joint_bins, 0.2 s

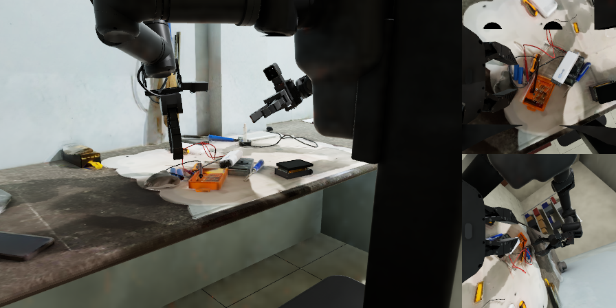R joints -14 -44 24 -109 -43 36 76, 315 -35 156, -32 93 -20, 87 20 -45, 41. L joints -97 71 -114 -124 4 27 -69, 352 253 70, -3 -7 -100, -90 44 0, 72. Camera -558 824 351, 74 -63 -25, -65 -76 0

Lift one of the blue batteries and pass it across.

131 126 125 129 126 125 129 94 129 125 128 130 127 124 128 171
